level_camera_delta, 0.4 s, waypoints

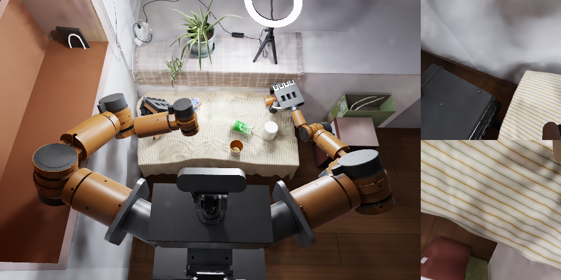R 384 1354 877, -7 99 12, -34 9 -94, 83, tips -94 -66 155, -127 -153 153, -102 -172 152, -37 -90 43, -19 -109 34. L -256 1220 651, -23 84 -50, -93 -3 37, 116, tips -95 58 161, -153 182 143, -128 202 140, -37 90 42, -19 109 34. Camera 1391, 0 91 42, 100 -1 0

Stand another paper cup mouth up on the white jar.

R500507503500500499489t500498499i508510501m507509501r500500500l500500500 L500500500500500500499t500500500i500500500m499501500r500500500l500500500
